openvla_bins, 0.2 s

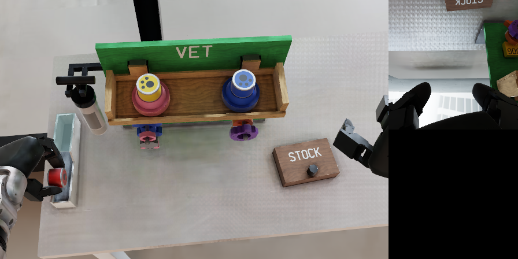R 259 -9 608, -7 -44 90, -100 7 -4, 55, tips -14 50 130, -16 114 128, -47 42 59. L -252 87 746, 40 47 79, -7 -84 54, 35, tips 8 62 125, 9 105 132, 45 42 55. Camera 776, 0 -44 -90

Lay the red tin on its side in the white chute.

128 128 128 128 128 128 162 128 128 128 128 128 128 128 128 128 128 128 127 128 128 128 38 128 128 128 128 128 128 128 128 128
